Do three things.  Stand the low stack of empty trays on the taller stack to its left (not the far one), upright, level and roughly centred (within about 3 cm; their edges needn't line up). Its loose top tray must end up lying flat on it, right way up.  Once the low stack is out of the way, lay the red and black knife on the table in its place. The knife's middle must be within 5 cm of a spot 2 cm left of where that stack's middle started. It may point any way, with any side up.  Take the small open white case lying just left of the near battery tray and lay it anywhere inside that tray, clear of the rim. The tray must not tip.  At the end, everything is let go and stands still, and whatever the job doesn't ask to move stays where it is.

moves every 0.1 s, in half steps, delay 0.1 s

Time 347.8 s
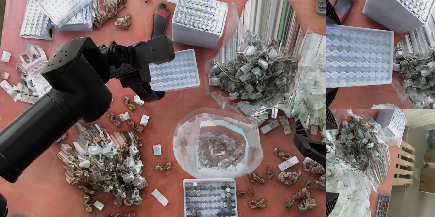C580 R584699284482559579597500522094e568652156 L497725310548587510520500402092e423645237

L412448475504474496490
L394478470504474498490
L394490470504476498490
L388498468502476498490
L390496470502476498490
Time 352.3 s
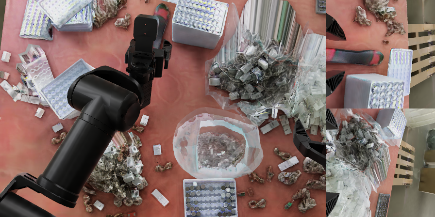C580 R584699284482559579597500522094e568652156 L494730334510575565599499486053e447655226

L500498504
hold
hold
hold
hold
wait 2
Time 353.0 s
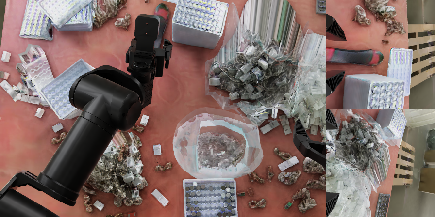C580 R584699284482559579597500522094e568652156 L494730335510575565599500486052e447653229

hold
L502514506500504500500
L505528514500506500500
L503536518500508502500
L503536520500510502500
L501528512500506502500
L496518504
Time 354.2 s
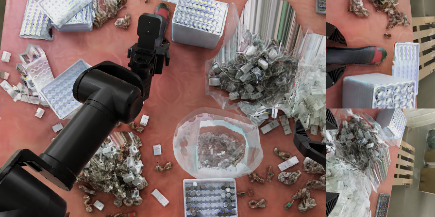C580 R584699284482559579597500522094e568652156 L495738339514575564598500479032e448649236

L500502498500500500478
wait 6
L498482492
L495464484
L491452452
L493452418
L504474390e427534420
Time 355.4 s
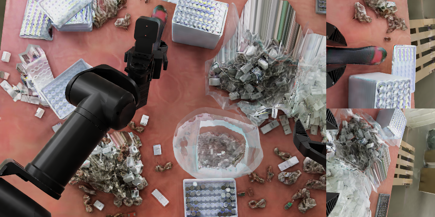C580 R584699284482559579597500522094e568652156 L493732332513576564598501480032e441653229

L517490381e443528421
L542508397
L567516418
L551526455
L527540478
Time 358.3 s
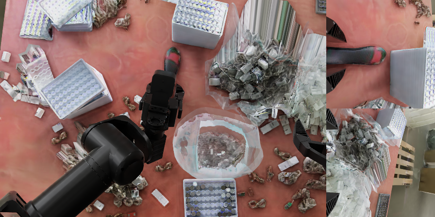C580 R584699284482559579597500522094e568652156 L503737307513576564598500480045e433658216

L501436490498518502500
L503420476494534504500
L500414470492552508500
L504418460491566511500
L497438442491568513500
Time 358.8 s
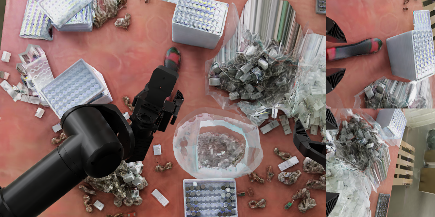C580 R584699284482559579597500522094e568652156 L503722300527581553588502452045e422654220

L499456422491568511500
L498480398489568511500
L494492392491568513500
L494500390493570514500
L494500392493570514500
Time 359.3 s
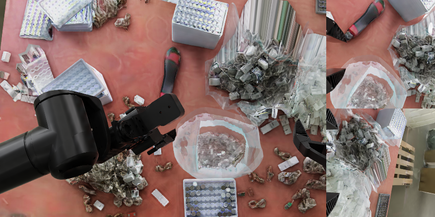C580 R584699284482559579597500522094e568652156 L503715276542588522543501410045e407641233

L494500394499570514500
L492502398503570512500
L494510398503572512500
L490518404505572514500e519464543
L493532412505570514500e535472542
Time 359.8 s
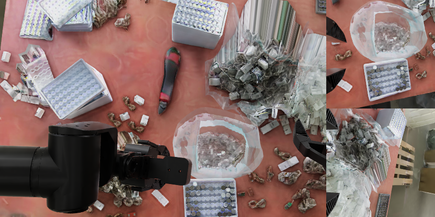C580 R584699284482559579597500522094e568652156 L501716250537593496481503402045e405629245

L495544416501568512500
L490552438501558512500
L487554457503548510500
L492542470502534508500
L493532480502524506500
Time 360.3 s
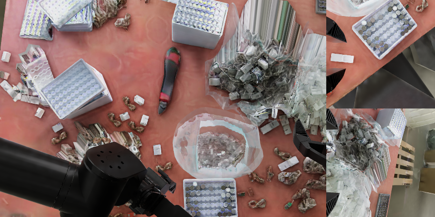C580 R584699284482559579597500522094e568652156 L500727233523596481435501424045e416624254

L498516492502512502500
L496506498
hold
hold
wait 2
L500516500500500500484
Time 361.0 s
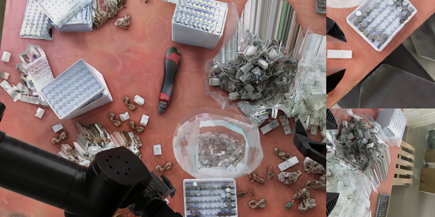C580 R584699284482559579597500522094e568652156 L500730232520596481429501429045e420624255

L500532502500502500484
L500540500498500502487
L500540500498500502495
L500530498
L500522498
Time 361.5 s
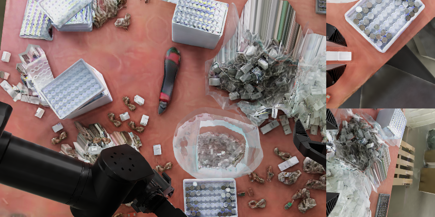C580 R584699284482559579597500522094e568652156 L500737233519596480429500430030e422627254

L502512496500500500477
L502506496500500500477
L500502496500500500483
L498500500500500498491
L498500498500500500491
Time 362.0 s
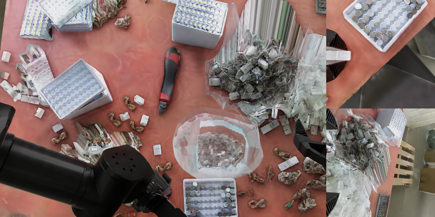C580 R584699284482559579597500522094e568652156 L500739232519596480428500430017e422628254

L498500498500500500491
hold
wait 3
L500482500
L500462500
L530446500
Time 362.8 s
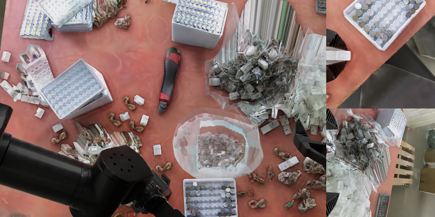C580 R584699284482559579597500522094e568652156 L500737232519596480428500430017e423627254

L560440500
L596460496
L608486498
L608502494e585544481
L600506496e579544473
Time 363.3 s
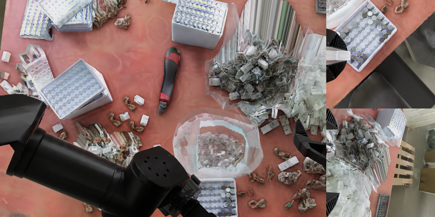C580 R584699284482559579597500522094e568652156 L518728232519596481428501431017e434628256

L564524492
L534536496
L508536500
L504524496
L500512498e495520484
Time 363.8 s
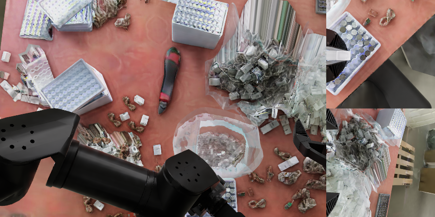C580 R584699284482559579597500522094e568652156 L530734232520596480428500430017e445634252

L500504496e495516486
L500502494
hold
hold
L502500498500498500519
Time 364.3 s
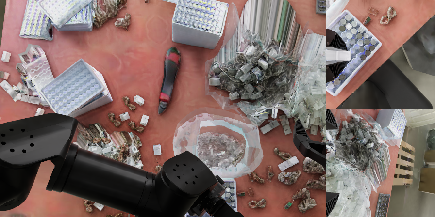C580 R584699284482559579597500522094e568652156 L529735231520596481428500430017e444636250

L502500498500498500519
L502500498500500500516
L502500498498500500507
hold
hold
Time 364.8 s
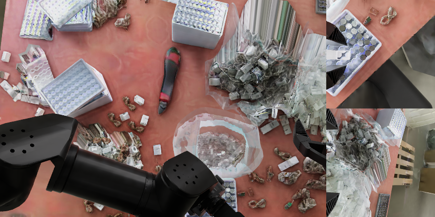C580 R584699284482559579597500522094e568652156 L529735232520596480429500430035e444636250

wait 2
L500484498
L500470498
L500446502
L500430504
L502428506e484490509
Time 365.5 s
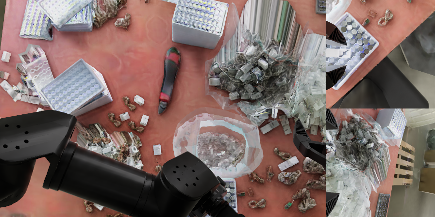C580 R584699284482559579597500522094e568652156 L529728231519596480429499430035e443635252

L502436506e486494505
L500454500
L502466500
L498482504
L500494502
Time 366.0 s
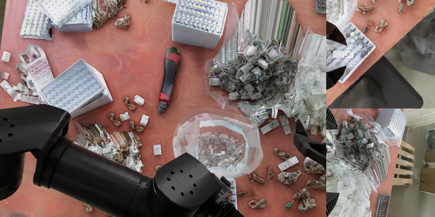C580 R584699284482559579597500522094e568652156 L530715231520596480429500430035e441632253

L498500502
hold
hold
hold
hold
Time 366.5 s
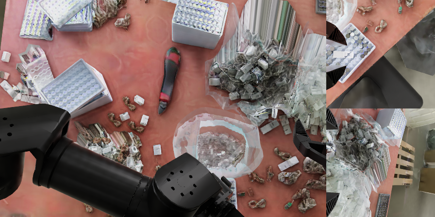C580 R584699284482559579597500522094e568652156 L530715231520596480429500430035e441632254

hold
hold
hold
hold
hold
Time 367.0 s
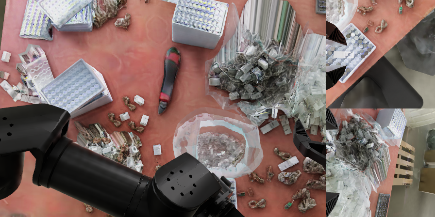C580 R584699284482559579597500522094e568652156 L530715231520596480429500430035e441632254

hold
hold
hold
hold
hold
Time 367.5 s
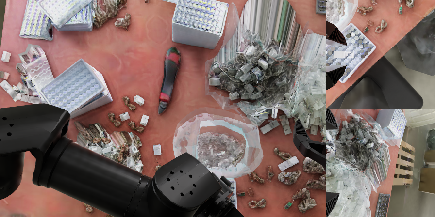C580 R584699284482559579597500522094e568652156 L530715231520596480429500430035e441632254

done
